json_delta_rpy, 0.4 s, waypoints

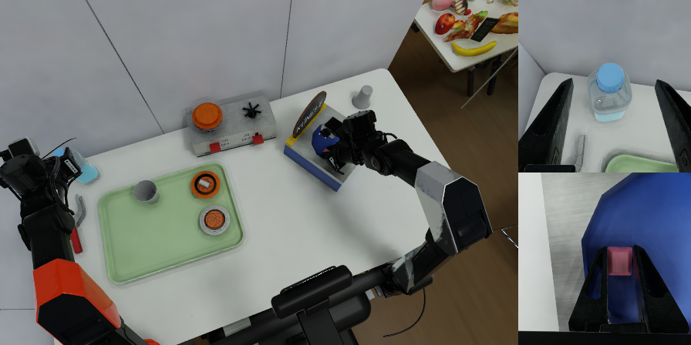R 381 -260 83, 52 24 -82, 43 -90 0, 18. L 547 414 209, 86 13 -49, 15 -99 0, 65. Camera 91 58 903, 34 -13 -93, -35 -94 0

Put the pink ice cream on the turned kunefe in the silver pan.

{"right": {"position": {"x": -0.6, "y": 3.3, "z": 24.2}, "rotation": {"roll": 0.0, "pitch": 0.1, "yaw": 0.0}, "grip": 0.11}, "left": {"position": {"x": 0.0, "y": 0.1, "z": 0.1}, "grip": 0.70}}
